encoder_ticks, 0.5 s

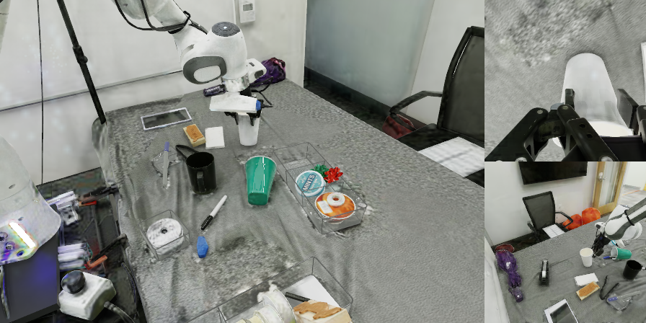R joints 3 33 8 -114 26 160 -63, 656 140 108, 23 24 -94, -75 66 -1, 44. Camera 256 -734 628, 32 75 -58, 90 -44 -6
2084,2420,2140,751,2340,3873,1326,44

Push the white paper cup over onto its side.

2171,2438,2085,855,2278,3787,1445,44
